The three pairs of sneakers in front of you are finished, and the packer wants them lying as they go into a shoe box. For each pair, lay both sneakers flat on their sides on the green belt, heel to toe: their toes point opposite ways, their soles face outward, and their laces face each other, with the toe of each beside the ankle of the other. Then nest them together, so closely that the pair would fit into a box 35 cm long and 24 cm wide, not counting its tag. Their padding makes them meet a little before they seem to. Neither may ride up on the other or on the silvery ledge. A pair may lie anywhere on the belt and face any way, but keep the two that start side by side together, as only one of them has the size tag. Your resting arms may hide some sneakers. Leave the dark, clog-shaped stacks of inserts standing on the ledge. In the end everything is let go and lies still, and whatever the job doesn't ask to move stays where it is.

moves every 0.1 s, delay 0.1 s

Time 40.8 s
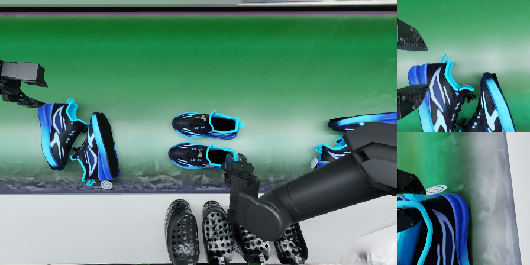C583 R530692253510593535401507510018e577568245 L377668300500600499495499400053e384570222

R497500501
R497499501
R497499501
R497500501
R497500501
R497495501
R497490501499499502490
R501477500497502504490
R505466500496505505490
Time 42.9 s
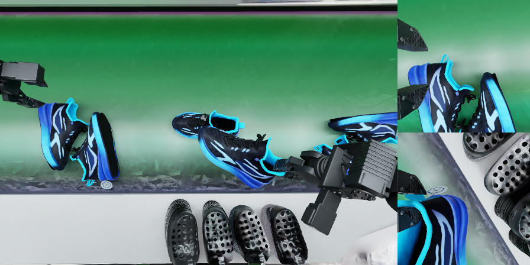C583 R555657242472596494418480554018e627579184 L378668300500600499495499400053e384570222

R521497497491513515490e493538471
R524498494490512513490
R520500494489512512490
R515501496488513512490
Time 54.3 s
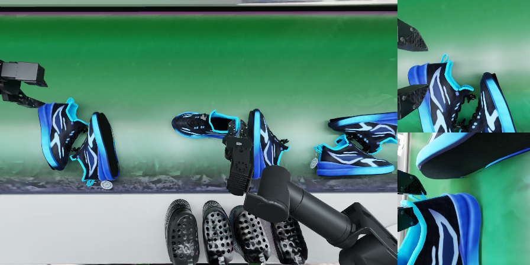C583 R532691283513570570401508510017e597635194 L378668300500600499495499400053e384570222

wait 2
R500495500
R500490501
R503476505500499500490
R508463511500498500490
R513449519499495501490
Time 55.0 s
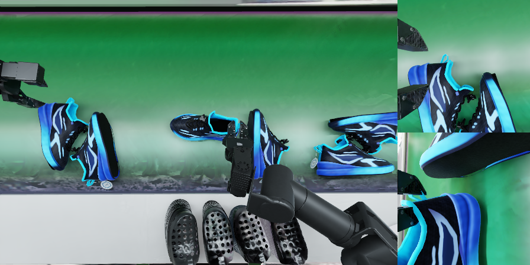C583 R532687282510572568401507508017e598633195 L378668300500600499495499400053e384570222

R515445522496493502490
R517443526495490503490
R518446527494488504490
R520453527492487503490
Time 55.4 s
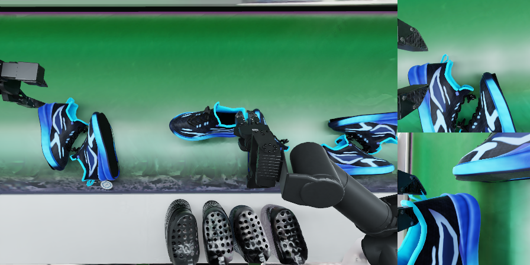C583 R534669287496580560400501493017e605622204 L378668300500600499495499400053e384570222

R520458526492487503490
R519464525492487502490
R519469524491487501490
R516476522490486501490
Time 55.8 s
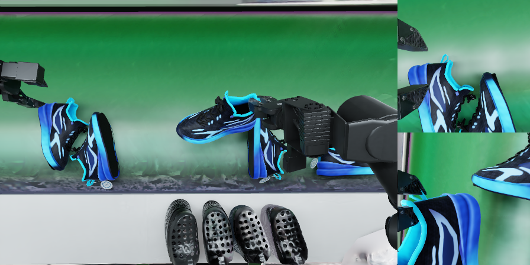C583 R539657292482587546404494474017e607609214 L378668300500600499495499400053e384570222

R513480520490485501490
R513486518490485500490e482459536
R512489517490485499490e488441530
R517491516490484496490
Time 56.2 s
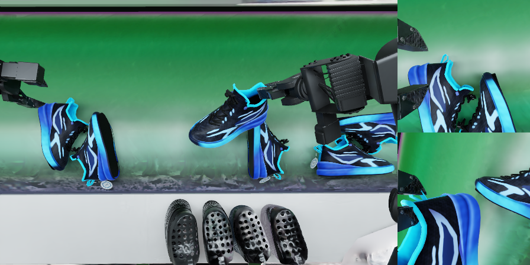C583 R543651299471592525413485453017e600595229 L378668300500600499495499400053e384570222

R520493515489482495490e480436524
R523493515488479493490e473435524
R527491516487477492490e464437525
R532489516486474490490e457441525
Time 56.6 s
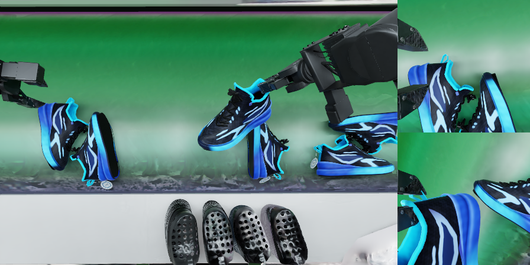C583 R544652302469594510422480441017e595581236 L378668300500600499495499400053e384570222

R538488515486472487490e451450524
R542487512486471484490e448461522
R544486510487471482490e448473520
R541487508489473481490e453484516
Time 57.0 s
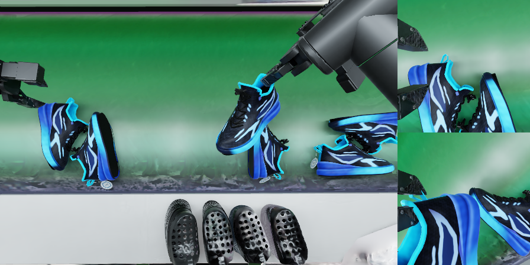C583 R548652306475596490439476425017e582570243 L378668300500600499495499400053e384570222

R534491509492477483490e461493512
R522496508496482487490
R518498507498484488490
R516498506498484489490
